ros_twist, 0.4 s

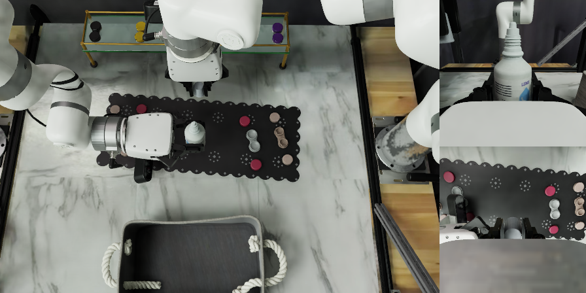R 60 -29 225, -1 -2 -100, 2 -100 2, 24. L -20 -29 149, -1 -100 0, -100 1 0, 44. Camera -340 -81 978, 34 1 -94, 1 -100 -1

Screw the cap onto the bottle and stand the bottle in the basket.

right_twist: {linear: {x: -0.171, y: 0.014, z: 0.060}, angular: {x: 0.00, y: 0.00, z: 0.00}}
right_gripper: {position: 0.012}
left_twist: {linear: {x: 0.000, y: 0.000, z: 0.000}, angular: {x: 0.00, y: 0.00, z: 0.00}}
left_gripper: {position: 0.033}
